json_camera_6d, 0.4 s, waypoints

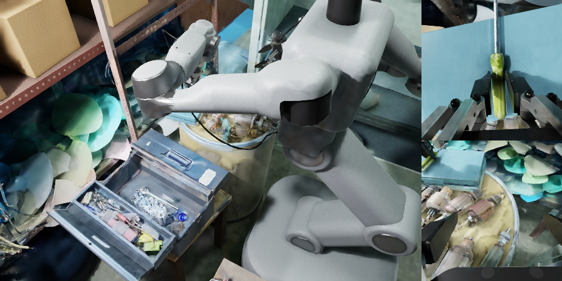R 187 -330 1342, -79 23 56, 23 -75 63, 100. L -79 -186 1306, -14 51 85, 46 -72 52, 17. Camera 1109, 0 -66 -75
{"right": {"position": [0.187, -0.330, 1.342], "rotation": [-0.567, -0.624, -0.538, 0.225, -0.745, 0.628], "gripper": 0.100}, "left": {"position": [-0.079, -0.186, 1.306], "rotation": [-0.876, -0.463, 0.134, 0.461, -0.722, 0.517], "gripper": 0.017}}

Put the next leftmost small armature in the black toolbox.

{"right": {"position": [0.187, -0.330, 1.342], "rotation": [-0.567, -0.624, -0.538, 0.225, -0.745, 0.628], "gripper": 0.100}, "left": {"position": [-0.080, -0.187, 1.307], "rotation": [-0.879, -0.458, 0.129, 0.454, -0.725, 0.519], "gripper": 0.053}}
